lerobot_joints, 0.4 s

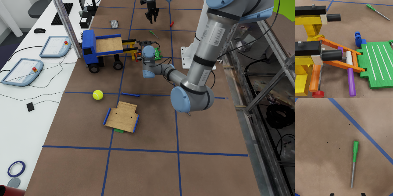R joints 43 -80 116 -84 129 106, 377 -305 147, -14 16 -98, -72 -70 -1, 44. L joints -32 -115 -86 -155 -116 -5, 431 103 78, 10 -63 -77, -99 -17 0, 33. Camera 379 1118 998, 2 -57 -82, -100 -3 0
{"right_j1.pos": 43.4, "right_j2.pos": -80.4, "right_j3.pos": 116.0, "right_j4.pos": -83.6, "right_j5.pos": 129.4, "right_j6.pos": 106.5, "right_grip.pos": 51, "left_j1.pos": -32.3, "left_j2.pos": -114.6, "left_j3.pos": -85.8, "left_j4.pos": -155.0, "left_j5.pos": -115.8, "left_j6.pos": -5.1, "left_grip.pos": 37}

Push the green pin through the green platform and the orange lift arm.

{"right_j1.pos": 44.6, "right_j2.pos": -83.3, "right_j3.pos": 117.3, "right_j4.pos": -82.4, "right_j5.pos": 130.7, "right_j6.pos": 109.3, "right_grip.pos": 51, "left_j1.pos": -32.3, "left_j2.pos": -114.6, "left_j3.pos": -85.8, "left_j4.pos": -155.0, "left_j5.pos": -115.8, "left_j6.pos": -5.1, "left_grip.pos": 38}
